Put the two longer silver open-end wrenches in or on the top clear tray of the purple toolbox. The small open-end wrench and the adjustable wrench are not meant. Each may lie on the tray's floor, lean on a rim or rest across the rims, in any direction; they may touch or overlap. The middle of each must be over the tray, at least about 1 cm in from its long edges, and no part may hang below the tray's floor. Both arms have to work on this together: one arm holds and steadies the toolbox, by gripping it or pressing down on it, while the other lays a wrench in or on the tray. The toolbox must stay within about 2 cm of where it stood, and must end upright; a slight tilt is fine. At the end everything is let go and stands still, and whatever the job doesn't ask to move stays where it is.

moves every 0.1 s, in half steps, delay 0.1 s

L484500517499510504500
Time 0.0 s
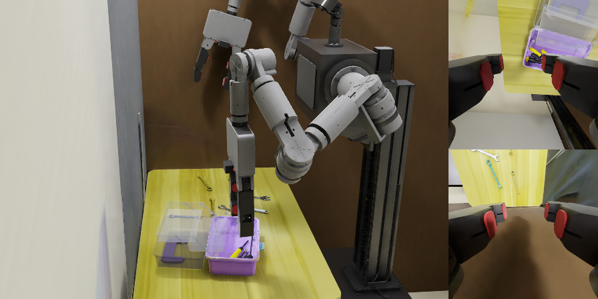C520 R489626800471596498405471492106e589519794 L512679591502600500490500600106e544614557

L469504535498520509500
L450502557501528516500e489480505
L437498574502534520500e486476508
L427496589503536522500
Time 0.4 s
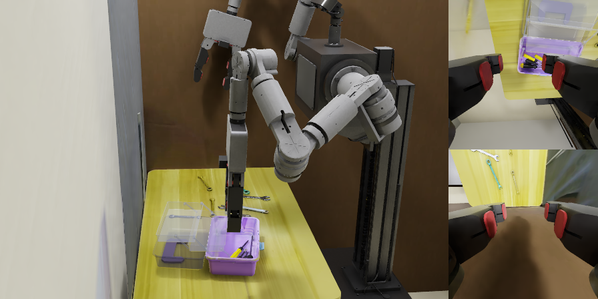C520 R489626800471596498405471492106e589519794 L503678600494600501506500600106e541613560

L422494595503534522500
L423494598504530522500
L426496600507528523500
L428498601507526523500
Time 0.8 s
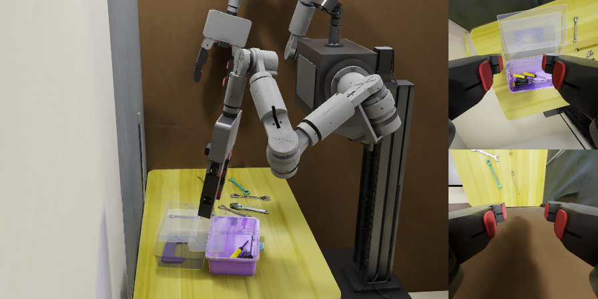C520 R489626800471596498405471492106e589519794 L487676619477597506528501596106e536613567

L429498603506522521500
L431502604508520520500
L433504604508518520500
L438510605510514520500e494548548
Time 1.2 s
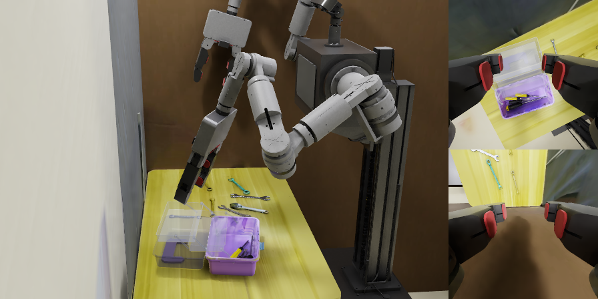C520 R489626800471596498405471492106e589519794 L471675641464592516543501590106e533617575

L439512608510514520500e499558551
L443520609511512522500
L446524611513510521500
L455530612513510521500
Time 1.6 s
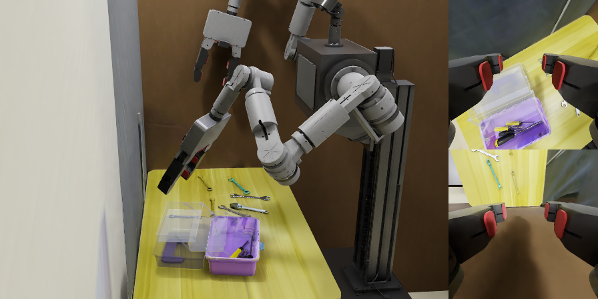C520 R489626800471596498405471492106e589519794 L458678664452583526550502587106e533628585

L459534613513510523500e533588553
L472540607513508523500e549602558
L483544601513506521500
L495544593512506519500
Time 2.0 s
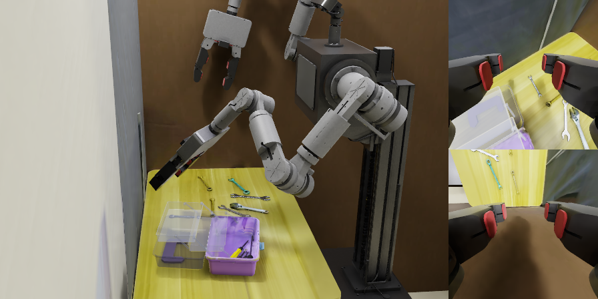C520 R489626800471596498405471492106e589519794 L449685686440571537554502584106e541645595

L505542586512506519500e577586539
L519542578512506519500e594592541
L530542570512506517500
L541540565510506518500
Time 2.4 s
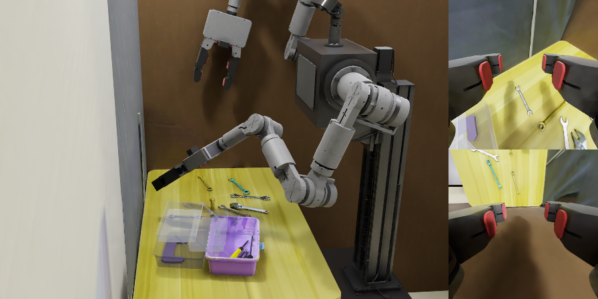C520 R489626800471596498405471492106e589519794 L450694703432559545556502583106e557662602

L548538561510506518500e614564526
L559534555511508515500e630560528
L569532550510508514500
L578526545511508515500
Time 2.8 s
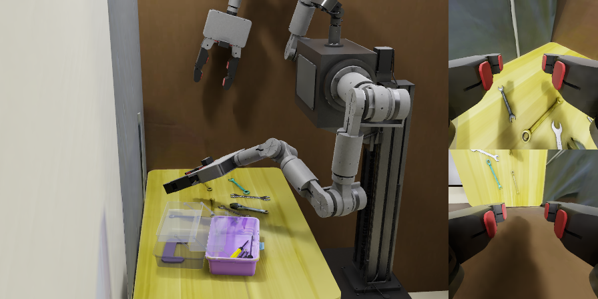C520 R489626800471596498405471492106e589519794 L460702715428547551559503581106e580673606

L584522543511508515500e637522519
L596522540508508514500e649510530
L601518536508506512500
L607514535510506512500
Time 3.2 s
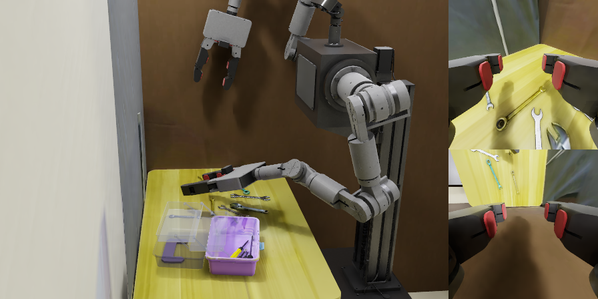C520 R489626800471596498405471492106e589519794 L477707722425535557562504579106e608676611

L610510533510508512500
L616510532508508512500
L620508530508508512500
L618506531507506508500
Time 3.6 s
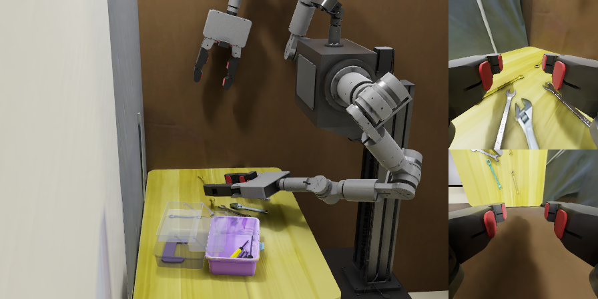C520 R489626800471596498405471492106e589519794 L499711727425525562565505576106e639666626

L609500528509504508500
L587502519509502508500
L572500518508500506500
L552500513506500505500
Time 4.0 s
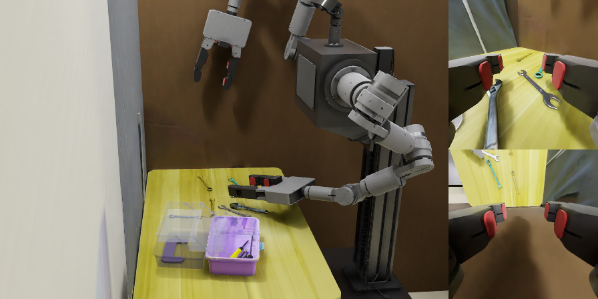C520 R489626800471596498405471492106e589519794 L520714732426519565567505574106e653652638

L536496508
L518494505
L506492505e503506489
L501492504e500506487
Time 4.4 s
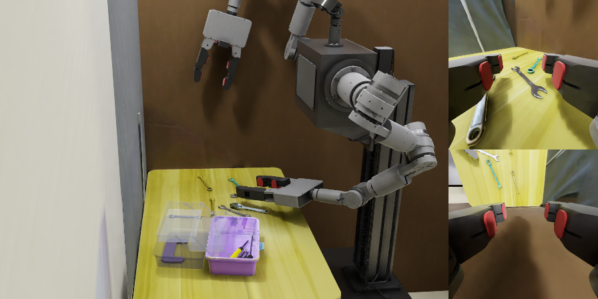C520 R489626800471596498405471492106e589519794 L527715733426517565566504575106e655650638

L501490502
L501492502
L503492503
L502494501
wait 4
L500502500500498500492
L501504502500498500492
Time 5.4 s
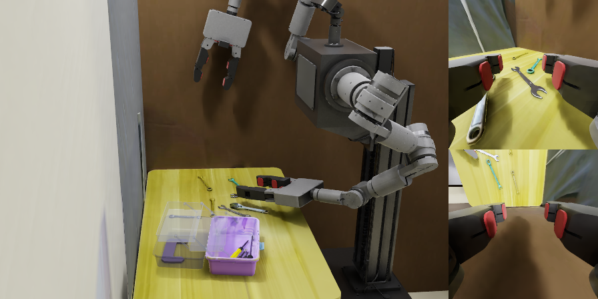C520 R489626800471596498405471492106e589519794 L527715734426517565566505575097e655651636

L501504502500500500508e495512485
L501504502500500500511e495516476
L502506501
L500506500500500500505
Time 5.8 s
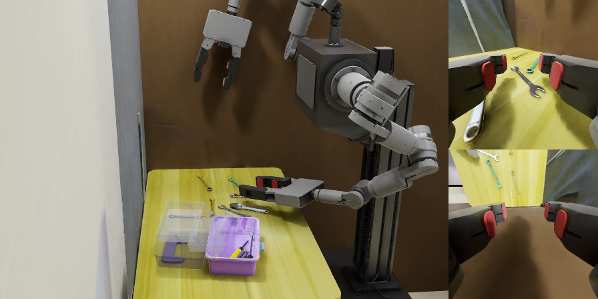C520 R489626800471596498405471492106e589519794 L527715734425516565566505575089e655652634

L501504502501500502515
L501504502500500500490
L501504502500500500495e497510484
L500506500500500500517e496514480
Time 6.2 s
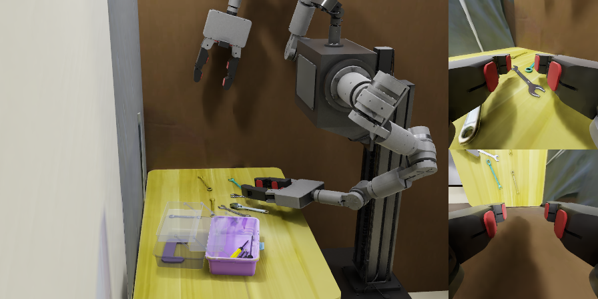C520 R489626800471596498405471492106e589519794 L527716734426516565566505575083e654653634

L500506500
L501506502
L501504502500500500512
L501504502500498500506
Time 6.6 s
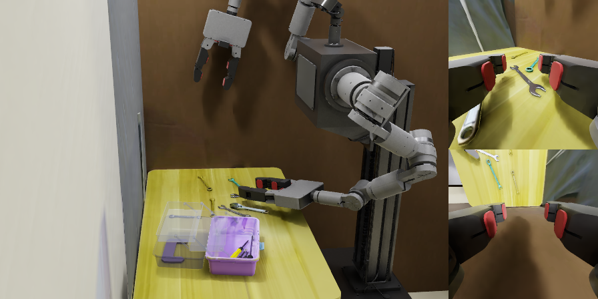C520 R489626800471596498405471492106e589519794 L528717735426516565566505575095e653655631

L501504502500498500491e496510487
L500504500e494514479
L500508500500500500522
L500508500
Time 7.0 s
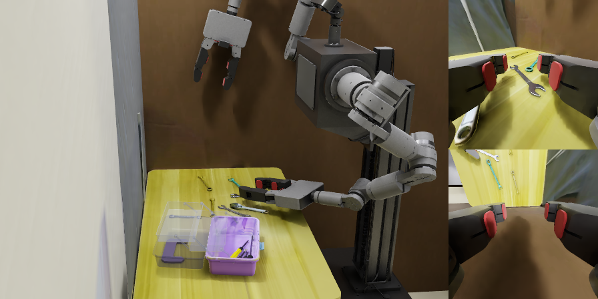C520 R489626800471596498405471492106e589519794 L527717735425516564566505575085e653656630

L501504502
L501504502500500500517
hold
L500504500500500500493
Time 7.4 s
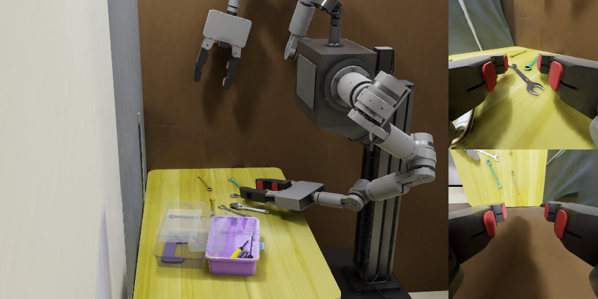C520 R489626800471596498405471492106e589519794 L528718736426516565566505575078e652657630

L502506501e494510487
L501506502500498500519e493510485
L500508500
L500506500500500500505
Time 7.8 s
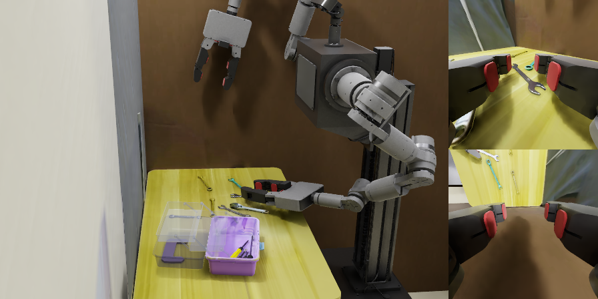C520 R489626800471596498405471492106e589519794 L528719736425515564566505575065e651659628

L500504500500500500517
L500504500
L501504502
L500506500500500500512
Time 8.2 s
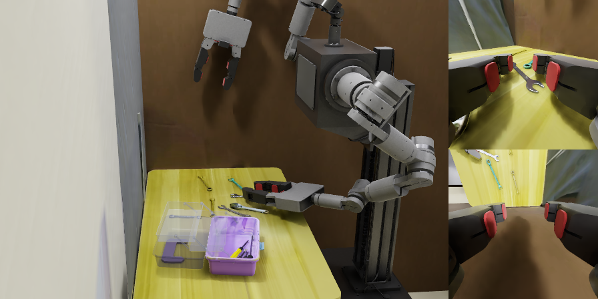C520 R489626800471596498405471492106e589519794 L528720736426516565566505575066e650659627

L499504498500500500511e494508487
Le493510485
L499506498
L500504500500500500516
